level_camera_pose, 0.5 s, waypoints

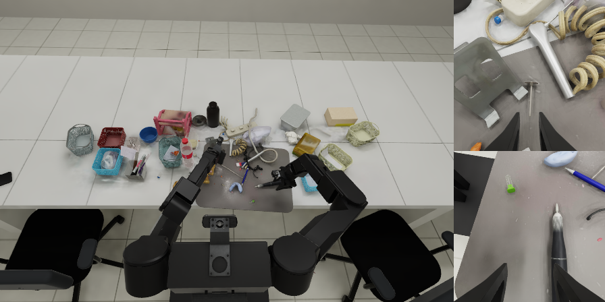R 280 1129 585, -50 86 -9, -19 0 98, 45. L -7 1171 797, 28 72 64, 91 2 -41, 19. Camera 1212, 2 82 57, 100 -3 0
R570782396450586491481500598045 L498793449528572564591502459019

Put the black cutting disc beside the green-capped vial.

R570782396450586491481500598046 L500792449529571564591501458020
